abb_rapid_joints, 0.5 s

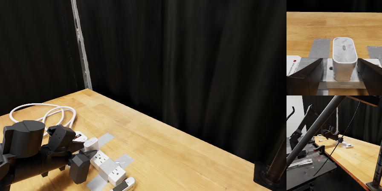R joints -1 128 48 55 -1 -1, 505 -9 47, 91 0 -41, 0 -100 0, 48. Camera 354 -356 402, 71 56 -43, 63 -78 1
MoveAbsJ [-1.5,127.5,48.5,54.6,-1.2,-1.0], vmax, fine, tool0;
g_MoveTo 48.5;

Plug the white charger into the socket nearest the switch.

MoveAbsJ [-1.5,124.2,44.4,55.3,-1.2,-0.9], vmax, fine, tool0;
g_MoveTo 47.4;
